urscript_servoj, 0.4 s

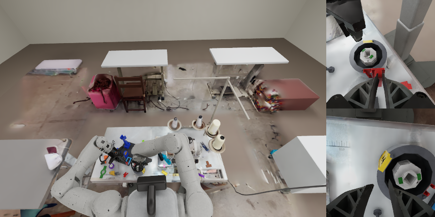R joints -158 101 138 -91 22 -6 47, 311 107 93, 1 1 -100, 0 100 1, 26. L joints 32 -21 -21 -88 -28 -18 -89, 326 242 154, -30 -56 -77, -86 52 -4, 9. Camera -71 -56 1216, 66 -2 -75, -5 -100 -2
servoj([-2.7557, 1.7690, 2.4114, -1.5904, 0.3922, -0.1093, 0.8179]) # right
rq_move(175) # right
servoj([0.5635, -0.3645, -0.3673, -1.5318, -0.4867, -0.3158, -1.5575]) # left
rq_move(226) # left

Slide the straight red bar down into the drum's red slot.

rq_move(173) # right
servoj([0.5413, -0.5049, -0.2579, -1.4185, -0.5275, -0.3048, -1.5080]) # left
rq_move(255) # left
